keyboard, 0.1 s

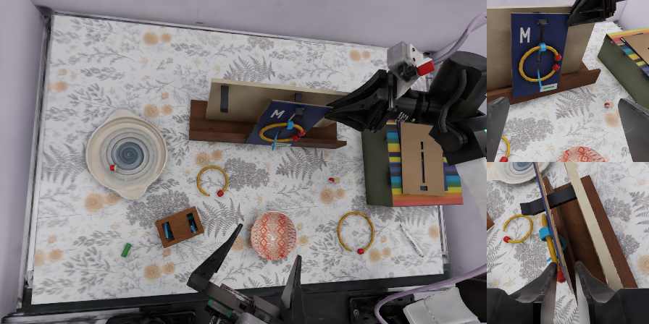R 269 464 168, -93 32 18, 27 24 93, 15. L 109 384 -77, 45 -2 89, 87 -22 -45, 93. Camera 702, 19 97 12, 98 -19 0

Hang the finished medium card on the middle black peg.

-
